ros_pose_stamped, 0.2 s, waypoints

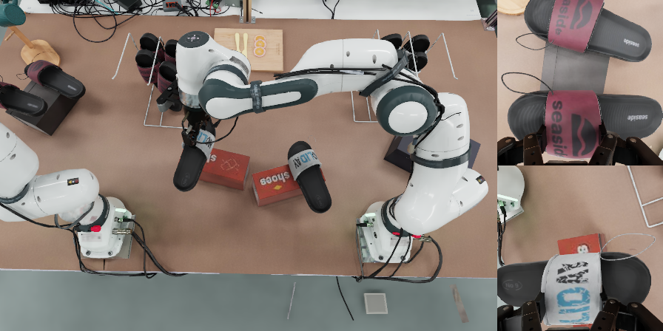R 213 153 261, -27 10 -96, 89 -35 -29, 63. L 411 897 219, -7 -27 -96, -24 -93 28, 63. Camera -167 -11 1108, 33 0 -95, 1 -100 1
right_pose: {position: {x: 0.2126, y: 0.1531, z: 0.2610}, orientation: {x: -0.818, y: -0.556, z: 0.083, w: 0.120}}
right_gripper: {position: 0.0634}
left_pose: {position: {x: 0.4109, y: 0.8974, z: 0.2186}, orientation: {x: 0.982, y: -0.125, z: -0.019, w: 0.139}}
left_gripper: {position: 0.0626}

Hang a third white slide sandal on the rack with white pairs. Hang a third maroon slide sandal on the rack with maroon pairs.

right_pose: {position: {x: 0.2142, y: 0.1541, z: 0.2604}, orientation: {x: -0.819, y: -0.555, z: 0.082, w: 0.121}}
right_gripper: {position: 0.0240}
left_pose: {position: {x: 0.4108, y: 0.8960, z: 0.2153}, orientation: {x: 0.982, y: -0.126, z: -0.020, w: 0.140}}
left_gripper: {position: 0.0237}
